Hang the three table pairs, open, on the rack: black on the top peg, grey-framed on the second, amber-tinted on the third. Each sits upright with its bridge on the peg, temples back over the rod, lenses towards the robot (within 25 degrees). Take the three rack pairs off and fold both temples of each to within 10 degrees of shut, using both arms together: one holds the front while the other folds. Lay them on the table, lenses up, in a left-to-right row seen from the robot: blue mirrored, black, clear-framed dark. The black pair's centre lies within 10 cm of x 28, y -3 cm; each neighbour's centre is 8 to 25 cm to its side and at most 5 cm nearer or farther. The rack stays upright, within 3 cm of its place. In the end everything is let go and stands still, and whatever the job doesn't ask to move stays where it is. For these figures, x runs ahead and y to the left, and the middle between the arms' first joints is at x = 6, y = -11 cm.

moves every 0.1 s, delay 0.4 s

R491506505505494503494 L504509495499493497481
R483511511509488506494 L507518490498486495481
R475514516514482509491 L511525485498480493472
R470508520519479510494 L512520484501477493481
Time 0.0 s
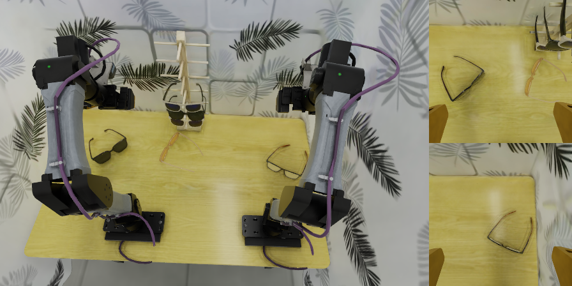C559 R559640367501588548600501496093 L423643373504589545600498496093

R468504523522477510490 L510517486503474493471
R468503525524477511493 L509517488504473493480
R468502525524476511491 L508519489503472492472
R467501525524476511494 L508520490502472492481
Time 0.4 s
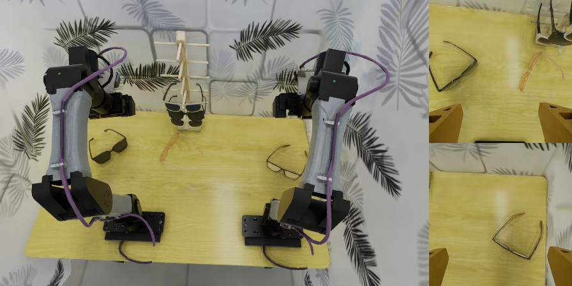C559 R555647368491586549600507505084 L426652369504592539600493507061

R467499525525476511490 L508519490502472492472
R467498524526476511493 L508520489502472492481
R466498523526475511490 L504511494503457485495
R466496522526475512493 L500502499504442479500
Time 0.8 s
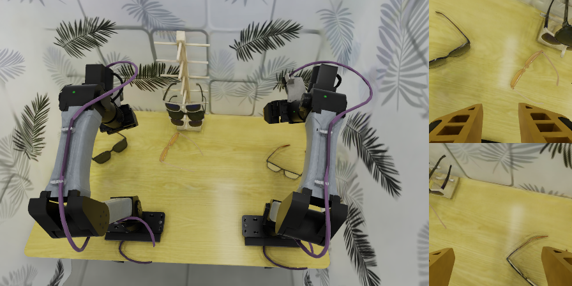C559 R546654373469575558594517528072 L431661363501593537594486532019

R465496521526475512491 L498495503504430474500
R463499521525474512494 L498496502504425471500
R463502520524474512491 L499496501503445478500
R464502519524474512493 L498497500503465487500
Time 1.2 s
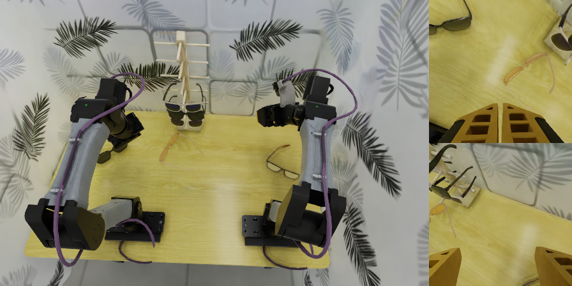C559 R538659379450561562585521548059 L434667360500593536575477562000

R465501518525474512490 L498497499503482494500
R465500516525474512493 L498497499502490498500
R465499515525474512491 L498497499502494500500
R465499513525474512494 L498497498502497500500
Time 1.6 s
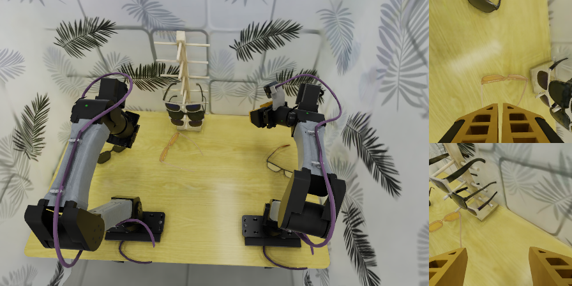C559 R530664384434546559573521565049 L433667360499593537526465590000

R464499511524474512491 L499498498
R464499508522475512494 L499498499
R459496503518476510495
R458493498514477508500
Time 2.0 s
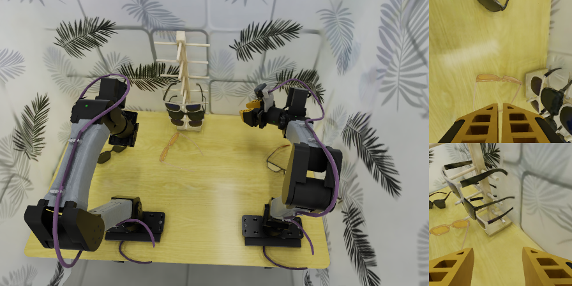C559 R520670391416526548553515584037 L433667361498593537514463592000

R463491495511481506500
R469489496508484504500
R475489499506488503500
R478489500504489502500
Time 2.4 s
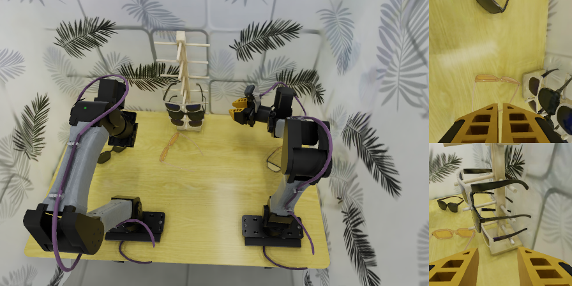C559 R510673394407512535536507593030 L433666360498592539513462591000

R481493499502491502500
R484496499500492502500
R486497498500492502500
R486497499500493502500
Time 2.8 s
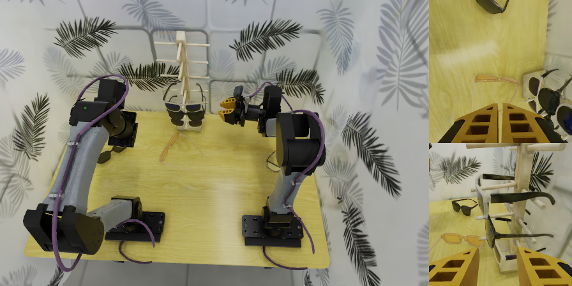C559 R500672393403507522522501598029 L433666360498592539513462591000

R486496499500493501500
R486496499500493501500
R489497499500494501500
R492500498499495501500
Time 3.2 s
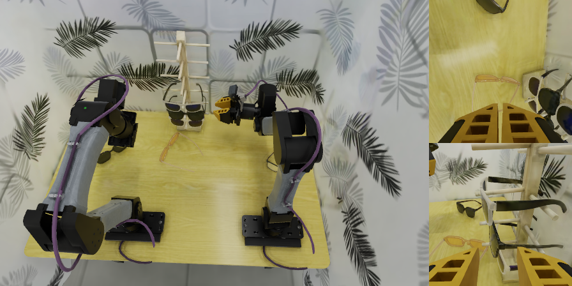C559 R497672393402507518518501598029 L433666360498592539513462591000

R494501498498495501500
R495500498499495501500
R495499498499496501500
R495499498499496501500
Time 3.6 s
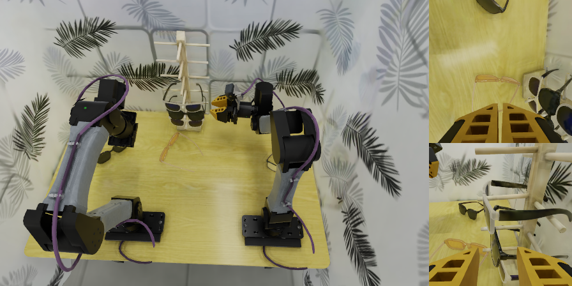C559 R494671393401506515515500599029 L433666360498592539513462592000

R496499498499496501500
R498499499
hold
hold
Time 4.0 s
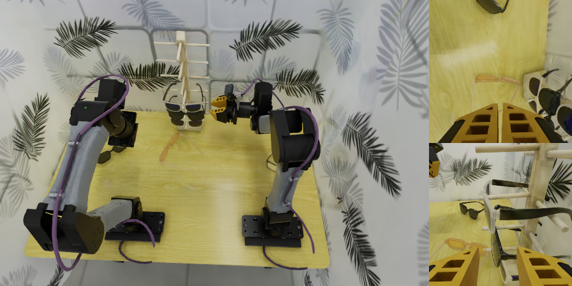C559 R494672393401506514514500599029 L433666360498592538514462592000

hold
hold
hold
R495503500499499501500
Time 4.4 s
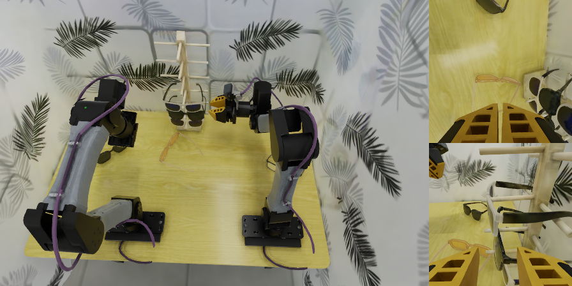C559 R493671392401505511511500599029 L433666360498592538514462592000

R489505499500498502500
R485505498501497502500
R484502497503496503500
R484499497504496502500
R485497498504496502500
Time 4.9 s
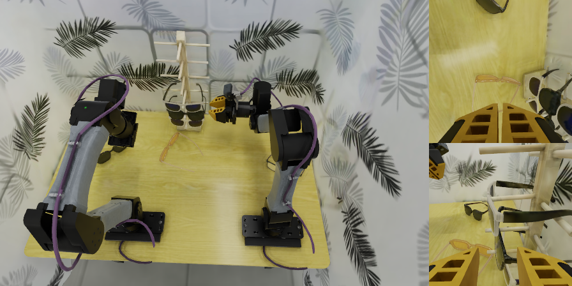C559 R492672392401505510510502599029 L433666360498592538514462592000

R490495499504498501500
R491494500504498501500
R492496501503498501500
R490497501503497500500
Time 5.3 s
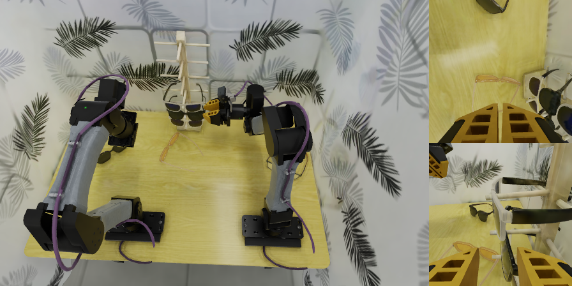C559 R487675391400503505505504600029 L433666360498592538514462592000

R493498500503498500500
R493498500502498500500
R493501500501498500500
R492501501501497500500
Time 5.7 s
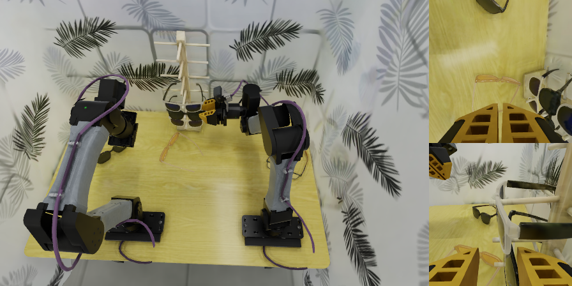C559 R484674390400503502502503600029 L433666360498592538514462592000

R492502501
R496502500
R498502500
hold
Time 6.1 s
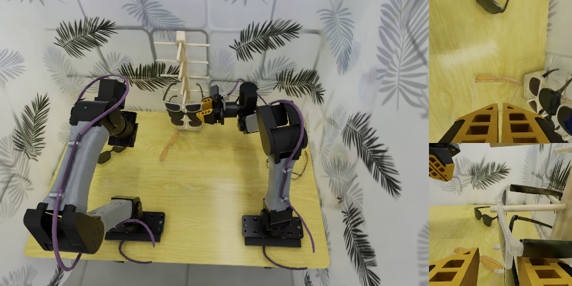C559 R481673390400502498498502600029 L433666360498592538514462592000

hold
hold
R500502500
hold
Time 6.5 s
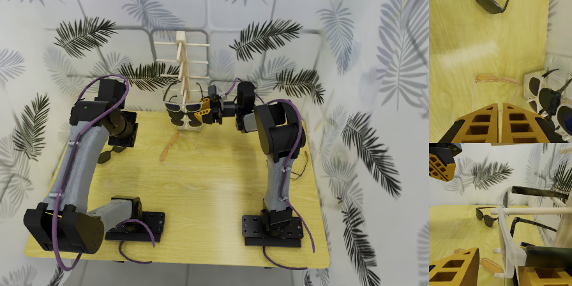C559 R480673390400502497497501600029 L433666360498592538514462592000

hold
hold
hold
R500501501500500500471
R500501501500500500471
R500501501500500500490
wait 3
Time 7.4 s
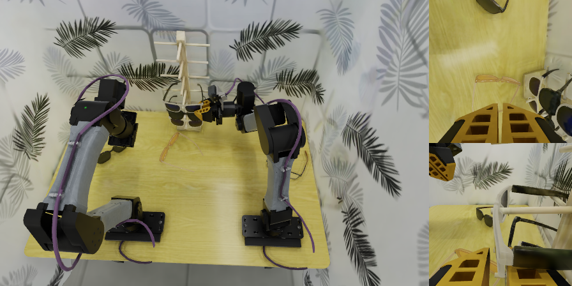C559 R480673390400502497497502600008 L433666360498592538514462592000

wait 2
R500494500501500500496
R500488500
R500482500503500500496
R500476500504500500496
R500477499504500500496
R501477498504500500496
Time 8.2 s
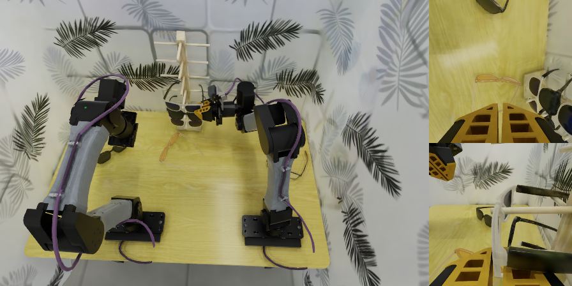C559 R480673390400502496496502600005 L433666360498592538514462592000

R501478497505500501496
R501479497505500501496
R501479497505500501496
R501479497505500501496
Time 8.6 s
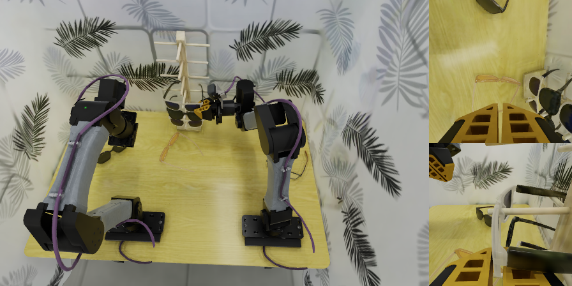C559 R479673391400503496496503600005 L433666360498592538514462592000

R501481498505500501496
R500487499504500501496
R500495500
hold
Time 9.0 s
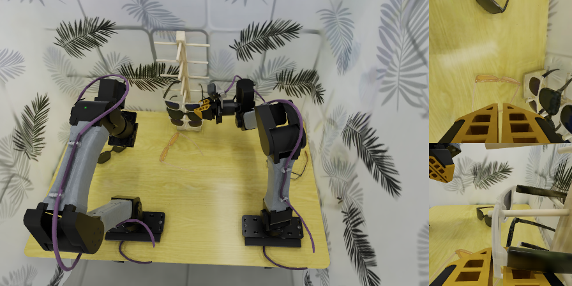C559 R480671391400503496496502600005 L433666360498592538514462592000

hold
R497502497508501499496
R493505493516501498496
R492506487520501497496
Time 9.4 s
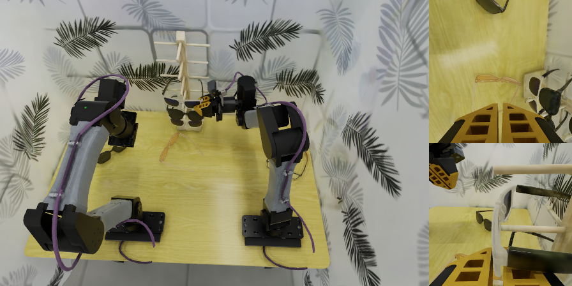C559 R480668390400502496496499600005 L433666360498592538514462592000

R492508482521501496496
R494513480517502495496 L505501504498503499500
R495517480515503495496 L509502509497506498500
R495517478510503496496 L513503513496509496500
R496514476506503497496 L516501514496511495500
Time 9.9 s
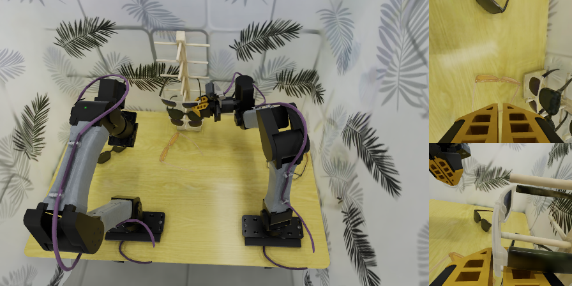C559 R478666388400503495495483598005 L433666360498592538514462592000

R498511472501502498496 L517500514496511494500
R499509468498502499496 L517499514496512494500
R500508463496502500496 L517500513496511494500
R500508458495502500496 L516500511496511494500
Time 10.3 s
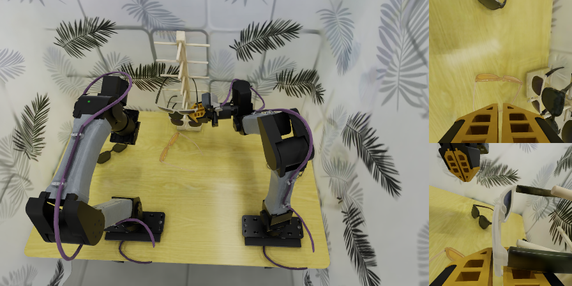C559 R475668380400506496494467594005 L435668363501594533518467593000

R500507463494502500496 L514500508497509495500
R499505463495502500496 L513500506496509495500
R499504463495503500496 L513500506496509496500
R499505461494504500496 L513500506496509496500
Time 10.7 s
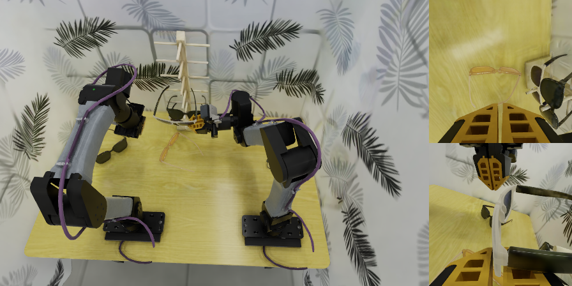C559 R475669370400507496494469595005 L439669368508595529525470592000

R505506467497509497496 L515501505494510495500
R511507475500515494496 L516502506493511494500
R517510482501521490496 L519502505492511494500
R519517486501524486496 L522503501492511495500
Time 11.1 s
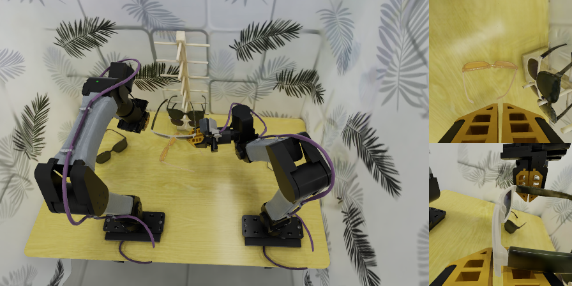C559 R475669354400507494493473596005 L442669372514596526531471590000

R521526490499525484496 L527502493492509496500
R521534494497525482496 L529501488493507496500
R519538498494521483496 L524501486494504497500
R514538503492515486496 L520501486494500497500
